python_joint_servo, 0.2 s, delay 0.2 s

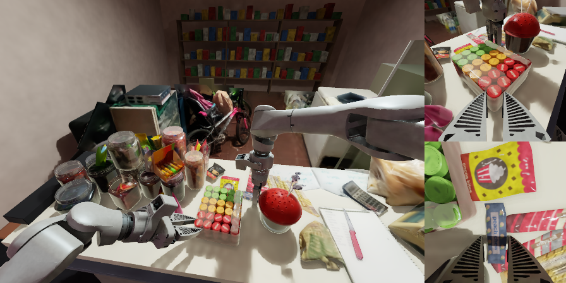R joints 36 -27 -106 -78 45 -70 43, 547 -172 16, -3 -6 -100, 91 -42 0, 51. L joints 77 42 -5 -143 -13 52 -43, 388 82 65, 39 -63 -67, -85 -53 0, 33. Base. Camera 52 24 627, 84 0 -54, -1 -100 0
right.servo_j([0.634, -0.476, -1.849, -1.359, 0.786, -1.229, 0.745])
right.gripper.move(0.051)
left.servo_j([1.346, 0.736, -0.079, -2.500, -0.222, 0.902, -0.757])
left.gripper.move(0.033)
base.move(0.000, 0.000, 0.000)

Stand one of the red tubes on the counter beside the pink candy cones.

right.servo_j([0.635, -0.469, -1.854, -1.351, 0.786, -1.229, 0.748])
right.gripper.move(0.040)
left.servo_j([1.345, 0.737, -0.079, -2.499, -0.222, 0.900, -0.759])
left.gripper.move(0.020)
base.move(0.000, 0.000, -0.001)
